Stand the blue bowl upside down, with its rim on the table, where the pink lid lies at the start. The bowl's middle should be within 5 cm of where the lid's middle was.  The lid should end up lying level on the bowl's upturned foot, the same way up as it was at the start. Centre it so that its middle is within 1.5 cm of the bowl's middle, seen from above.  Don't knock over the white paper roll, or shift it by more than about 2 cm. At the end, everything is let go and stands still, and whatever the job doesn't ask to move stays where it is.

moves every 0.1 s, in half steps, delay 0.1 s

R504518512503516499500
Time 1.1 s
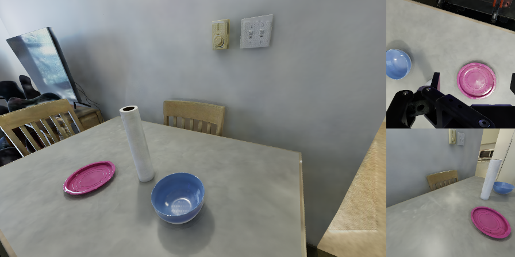C527 R375499329522596484406525521088e344437222

R507536526503532499500
R514558543503544499491
R517574557503546499491
R517574557502542501493
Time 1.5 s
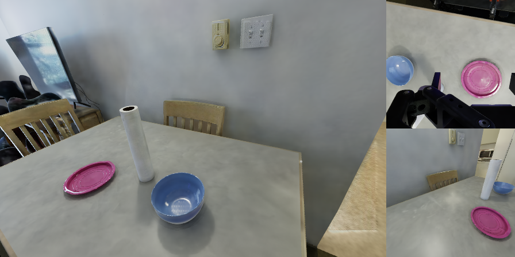C527 R376504331521596483410526534082e344436225

R518576560503540503495
R516576561503540503495
R516572561504540501495
R515574563504542501495
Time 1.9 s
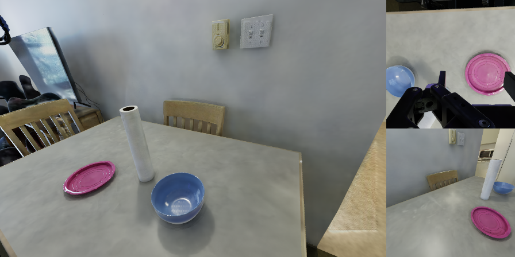C527 R379514338519596480417526549074e346434234

R514574565504542501500
R514570565504540501500
R517570568504540501495
R519570571502540501495
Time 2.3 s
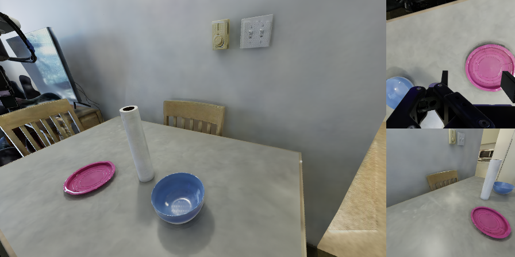C527 R381527346515597479429525566068e351432245

R521566572502540501495
R524568573503540499495
R526572574503540499500
R527570572501538498500
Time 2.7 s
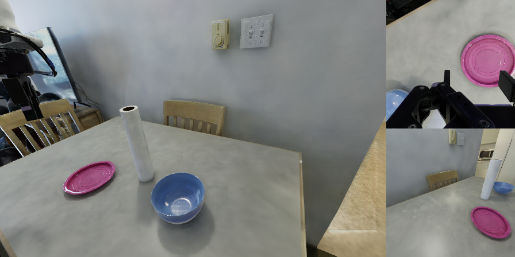C527 R383538354510597479444523579061e357433256

R526572574501538498496
R525574575503540499500
R524572573503538499500
R526574574503540499495
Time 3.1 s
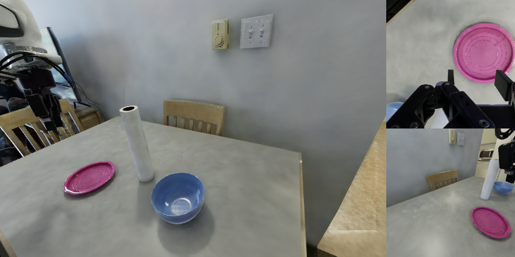C527 R385549362507597478460522589055e365435268

R528574574503540499495
R529572572503538499500
R529574572503538499500
R528578574501540498500
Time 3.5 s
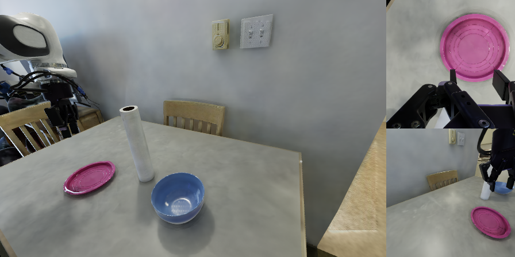C527 R388560370503598479478521595050e372439278

R527576572501538498500
R527576572501538496500
R524570568501536496500
R521562563501532496500
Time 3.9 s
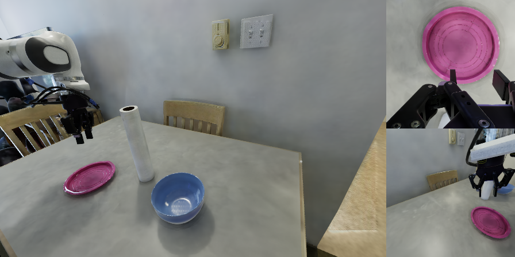C527 R391570377499598480496520598050e378446287

R520552556501526496500
R518536545501518496500
R515528540501518496500
R515524535501518496500
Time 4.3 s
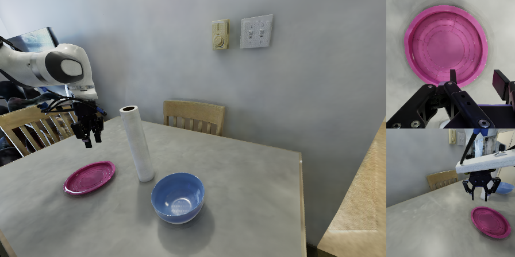C527 R392577383497598481507519598050e381451293

R514520533501518496500
R512520530501518496500
R511520528501518498500
R511520528503516499500
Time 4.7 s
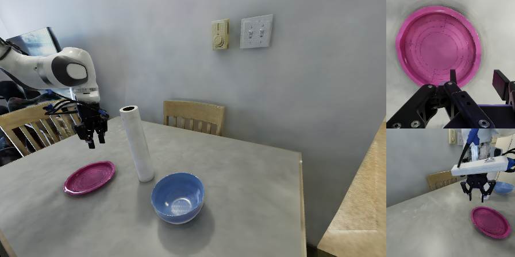C527 R393580386496598482516519597050e382453296

R511520528503516499500
R508516524503514499500
R505512521501510498500
R504508518500506500500
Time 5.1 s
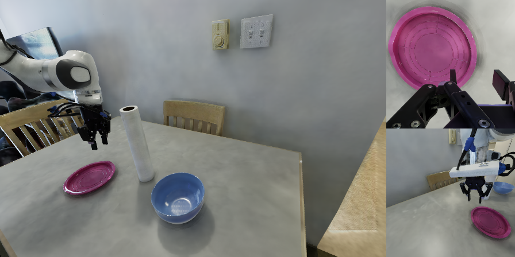C527 R394583387496598483522518596050e383455298

R503504516
R503502514
R503502514
R502502511
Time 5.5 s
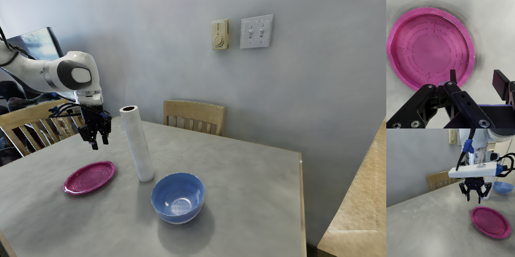C527 R394583388496598483523518596050e383455298

R502502507
hold
hold
R499498497
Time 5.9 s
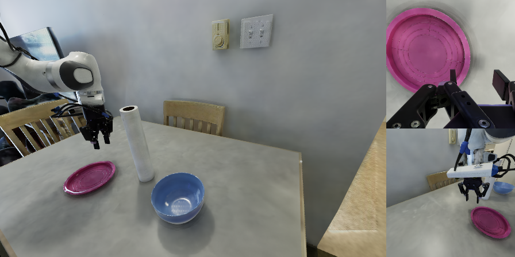C527 R395584390496599483524517595050e383456299

R498498495
R498496495
R500498496
hold
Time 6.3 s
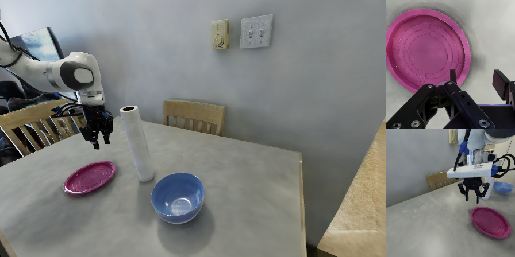C527 R395584390495598483524518595050e383457300

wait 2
R500520494
R499544491
R499566487
R499582487
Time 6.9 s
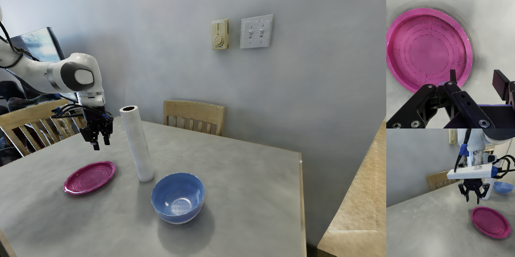C527 R394586389495598482525519595050e383458300

R498584489
R500578489
R501564492506498496500
R502552494506498496500
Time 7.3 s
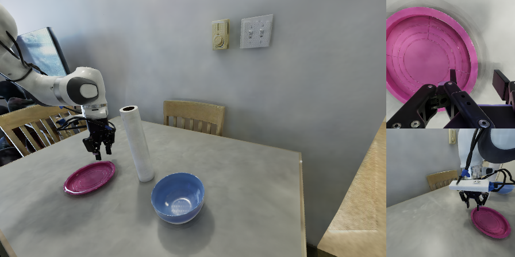C527 R394597387493598481525520595050e385462304

R502536494506498496500
R503524497504498495500
R503516497505498493500
R504512500505498493500
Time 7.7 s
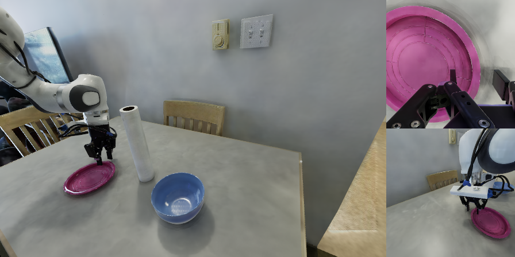C527 R393601386493598481525520595050e385464305

R504512500505498493500
R504512500504498495500
R505512498506498496500
R504512500506498496500
R504510500506498496500
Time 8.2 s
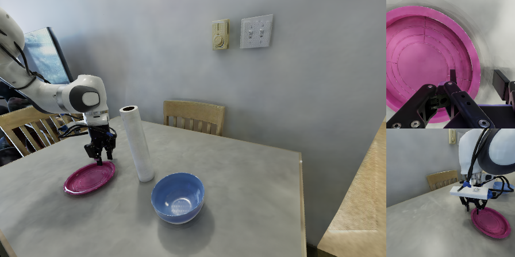C527 R393602386493598481525520595050e385464305

R505510498504498495500
R503508497504498495460
R501504496503500497460
R501502498501500498460
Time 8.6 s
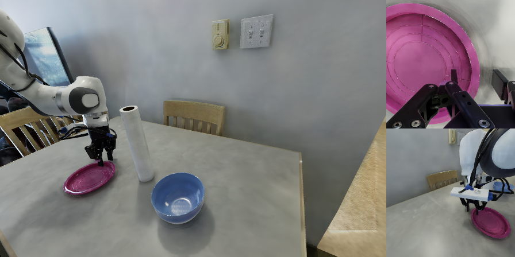C527 R394603386495598482525518595047e385464305

R501498498500500500463
R503496499500500500473
R502494501500500500483
R503494499500500500491
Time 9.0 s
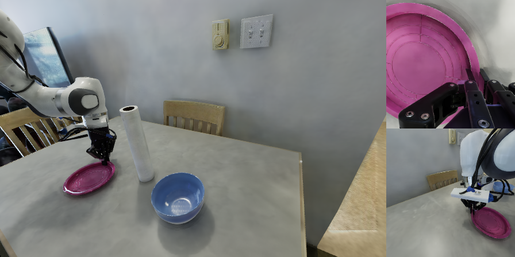C527 R394604386496598483525518595010e385464305

R503494499500500500491
R503494499500500500492
R503494499
R501496498
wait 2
R499486497
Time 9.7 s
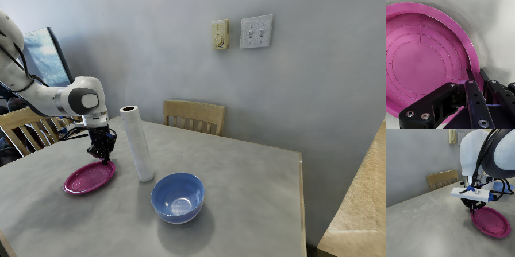C527 R394603386496599483525517595009e385463305

R499472497
R497452497
R496436494
R493448491
R489466490
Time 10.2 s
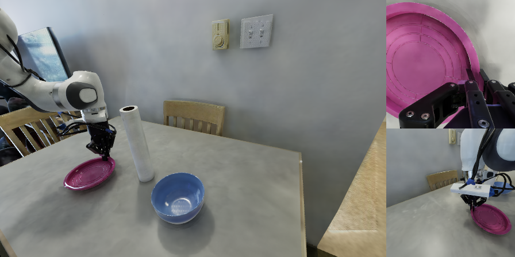C527 R395598387498599484525516596009e384461303

R487484489496500505492
R487498489496500505491
R486502491497500508491
R487500495498500506491
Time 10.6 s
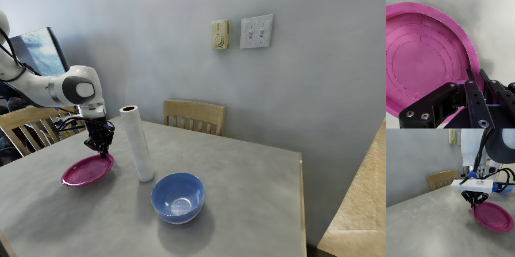C527 R395594386498599484525516595009e383459302

R492498499
R497498501
hold
hold
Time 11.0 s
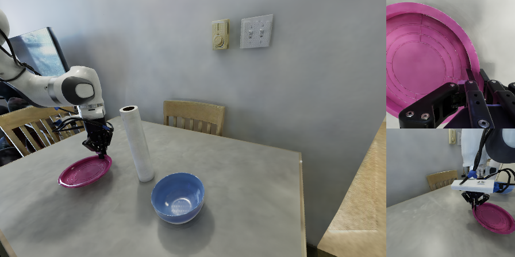C527 R394595385496598483525518595009e384459301

R500498504
R500498504
R500498504
hold
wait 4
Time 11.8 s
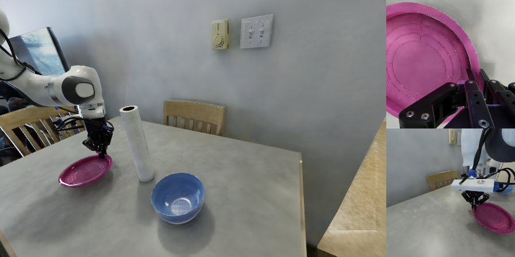C527 R394594386496598483524518595009e384459301

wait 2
R480502491500510500491
R459502483500518500491
R435502469500524500491
R416502456501526498491
R422500456501524496491
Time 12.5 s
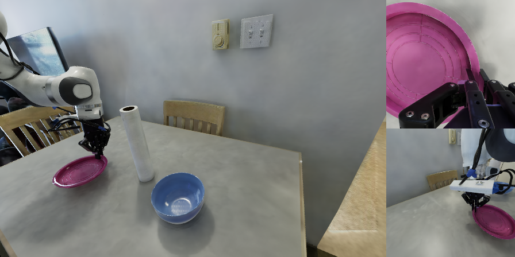C527 R389595384493598482530519593009e383458301

R421498454504524495491
R422496452504526495491
R437496458506524496491
R433496456506526496491
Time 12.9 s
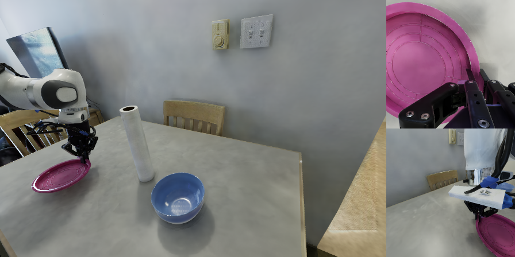C527 R376595379491598482540520590009e378455299

R428498452507528494491
R448498462507522494491
R446500461504524495491
R444502462506528496491
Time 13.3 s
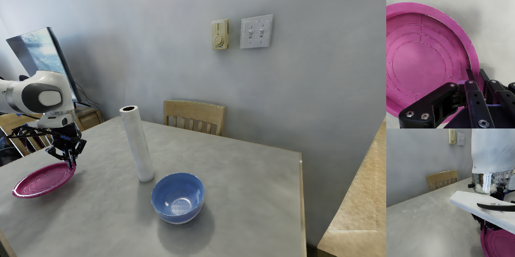C527 R366595374490598483549520585009e374452297

R460502470506524496491
R460508470506524496491
R462510471506524496491
R468510476506522496491
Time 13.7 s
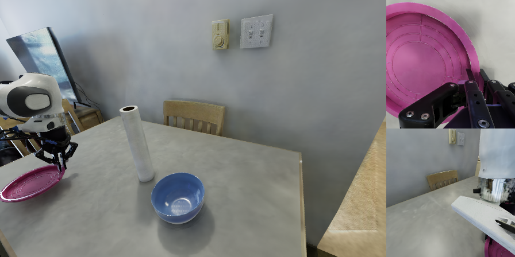C527 R359596371488598484557519580009e372450295

R474516478506522496491
R479518482506522496491
R484518486506522496491
R490514488505518498491
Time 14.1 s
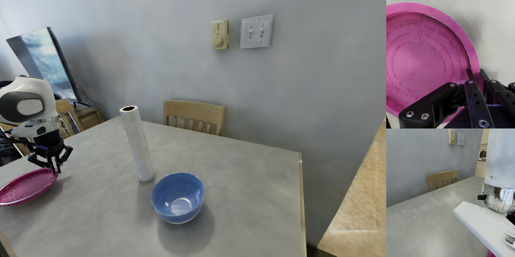C527 R355598368488598486564519575009e370450295

R495516492503512497491
R498520495503510497491
R499524497506508496491
R501524498505506498491
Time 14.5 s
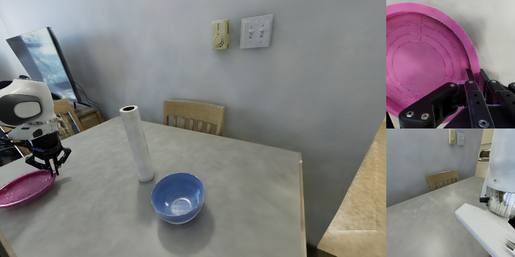C527 R353599368487598486567519572009e370450295

R501526498505506498491
R503524499503506497491
R503522499503506497491
R503520499504504495491
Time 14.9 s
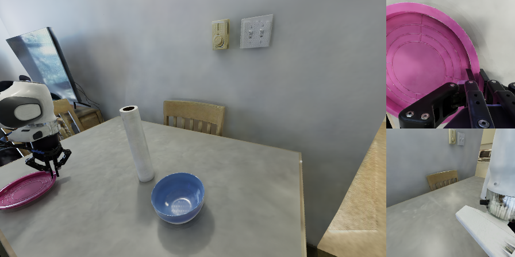C527 R353600367487598486567519571009e370450296

R504518501506504496491
R504516501506504496491
R504514501504504495514
R504514500503504497511
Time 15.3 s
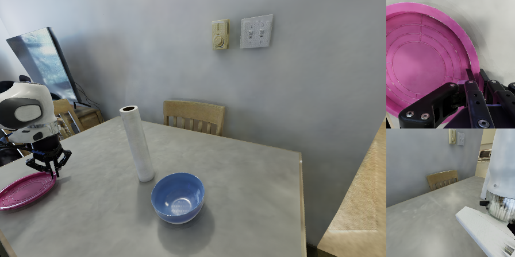C527 R353601367487598487567519572010e370451297

R504514500503504497511
R503512499503504497500
R501510498
R501506498
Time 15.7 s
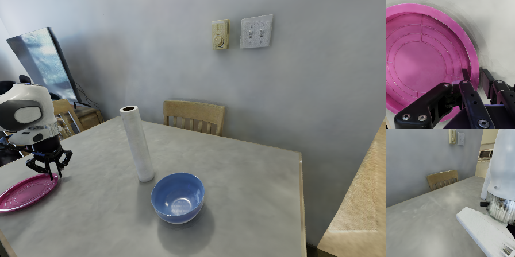C527 R353602367487598488569517571020e370451297

hold
hold
R504498501
hold
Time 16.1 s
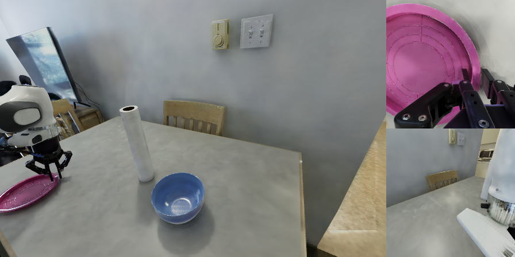C527 R353603367488599488569517570020e369451297

hold
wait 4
R503480503
R505464504
R520434497497494490500
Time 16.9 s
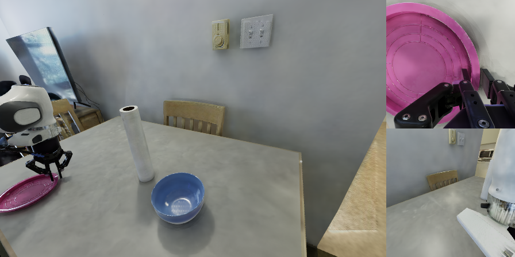C527 R353603367488599488569517570020e369451297

R535408487492490482500
R555410467487488476500
R566422454488488474500
R571440441487488476500
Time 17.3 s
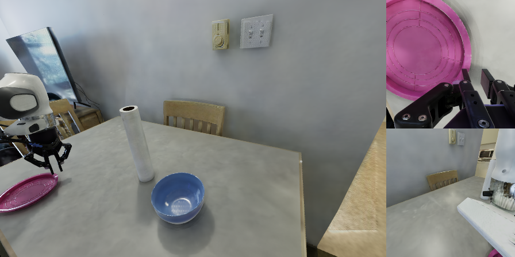C527 R359593367497599486567512573020e368446291

R552462445489490483500
R553476437489490483505
R557482432490490481505
R568484425489488479500
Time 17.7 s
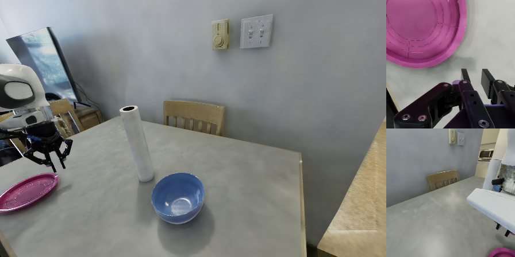C527 R369588361508598483564509577023e366443286

R551484436491492484500
R555482437491492484500
R561482437490490481500
R572480433489488479500
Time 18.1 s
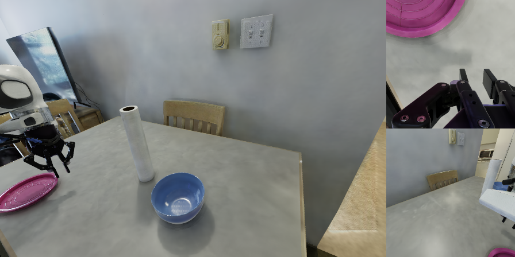C527 R378587353518596480561506579025e366441282

R555482444491492484500
R557482444491492484500
R562482442490490481500
R574482438489488479500
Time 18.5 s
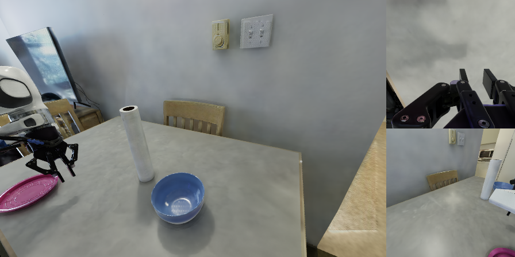C527 R387587347526594478557503582025e366439280

R558484447491492484500
R560484447491492484500
R566482448490490481500
R578482444489490479500
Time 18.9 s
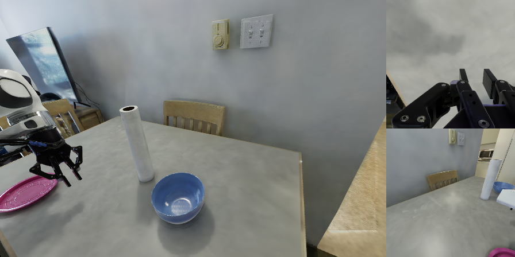C527 R399585341538589476553501585025e367438277

R560484452491492484500
R565484451490492486506
R571484452489490483506
R583482448488490481500
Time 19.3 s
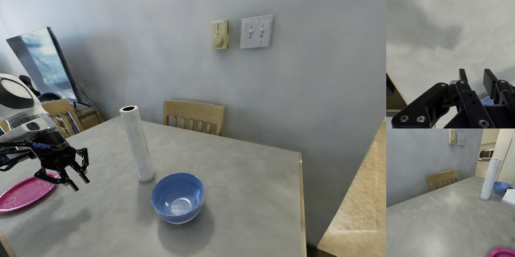C527 R408585336546585475549499587027e368438276

R566486454491492484500
R567486457491492484500
R572486456492492482500
R583484454491490479500
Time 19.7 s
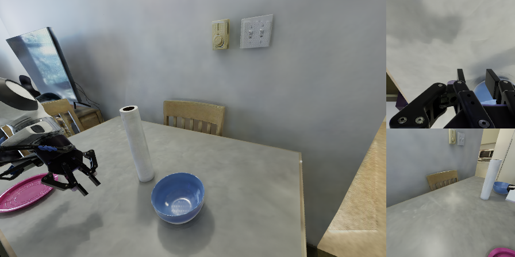C527 R420583330556579475543498590032e370438275

R566488458490494486500
R568490459490494486500
R574490461489492483500
R585490461488490481500
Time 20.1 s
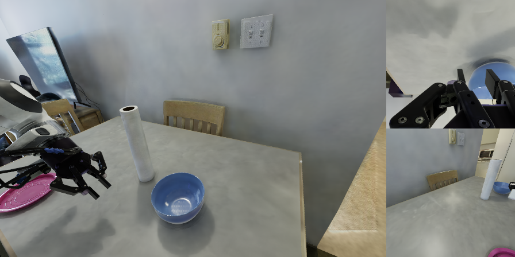C527 R431581326564572475539497592032e371438275

R568496465490492486500
R570500466488492485500
R569500470489492483500
R569502470489494483500
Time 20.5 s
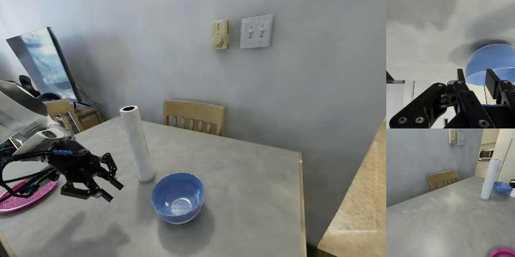C527 R442579322572565477533497594032e373438275

R564502472490494486500
R550504480491496490500
R543502486492496488500
R540502489492496488500
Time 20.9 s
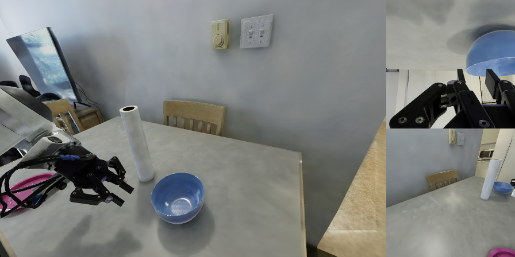C527 R450579319577560478530498595032e375439276

R537502492492496488500
R534504493493496491500
R532504493493498491500
R532504493493498491500
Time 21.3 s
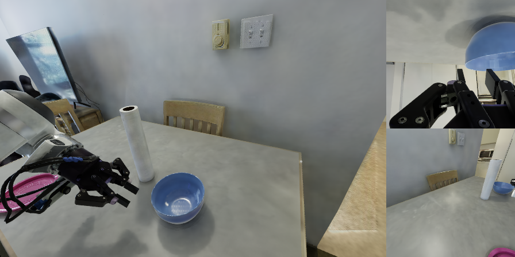C527 R454578318580556479527498596032e376440278

R531504492493498491500
R531504492493498491500
R524504494494498493500
R518504496495500496500
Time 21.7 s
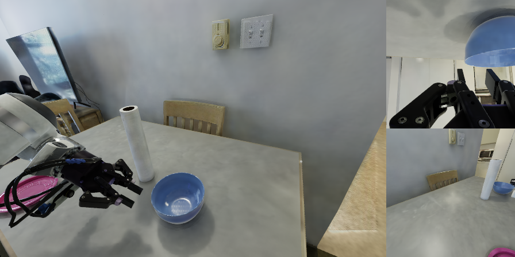C527 R457578317583551480525498597032e377441279

R514504497
R514504497
R512504496
R512504496
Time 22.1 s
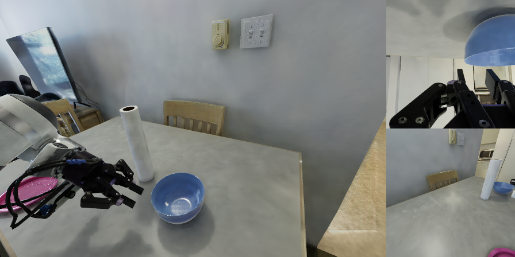C527 R458578317584551480524498597032e377441280

R510504497
R507504498
R504502500
hold
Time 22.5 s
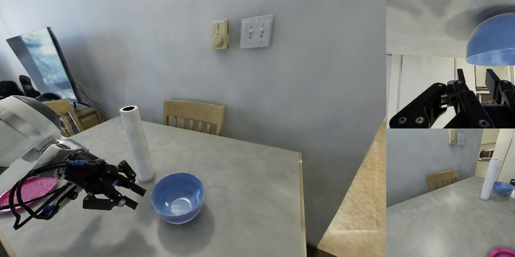C527 R459579316584550478525499597032e378442281

hold
hold
hold
hold
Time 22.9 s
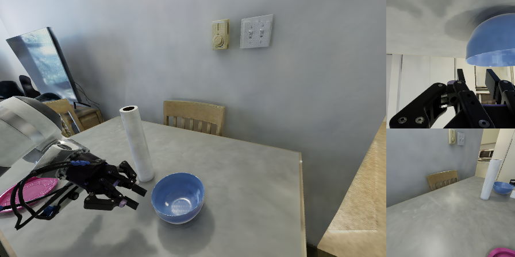C527 R459579316584550478525500597032e378442281

hold
hold
hold
R519502494
R540504489
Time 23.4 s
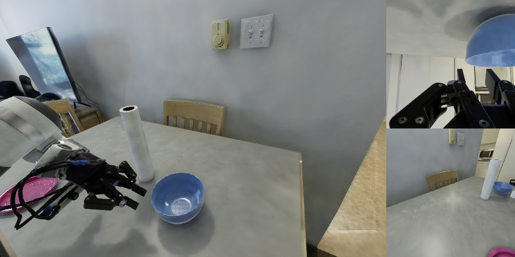C527 R459579316584550478525500597032e379442281

R564510483
R576520479
R573534480
R568546484
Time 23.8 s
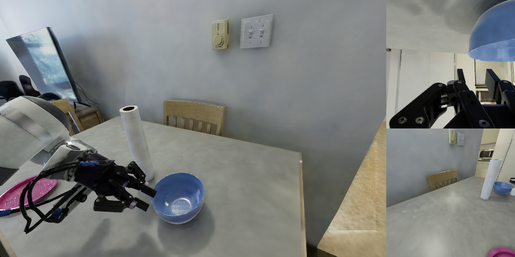C527 R468578314585548478525500597032e381443281

R552554492
R541558498
R527556501505500504500
R520554503505500504500
